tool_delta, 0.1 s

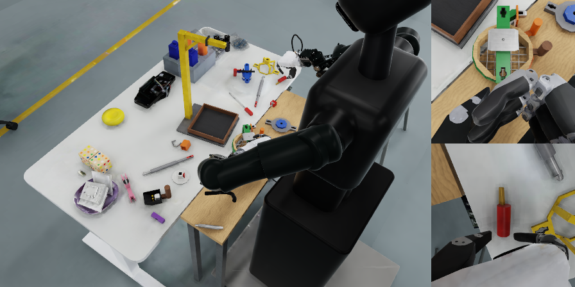R 327 1116 1294, -6 100 7, -63 -9 77, 27, tips -15 120 192, -16 174 200, -26 128 150, -48 134 143, -69 139 137. L 145 1056 808, -7 87 50, 99 0 15, 32, tips 57 129 192, 60 184 201, 60 135 146, 80 139 136, 101 145 128. Camera 1143, 0 78 62, 100 0 0

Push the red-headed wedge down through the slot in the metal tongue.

R500500504500500500506t500501500i500499500 L500500500500500500505t500500500i500500500
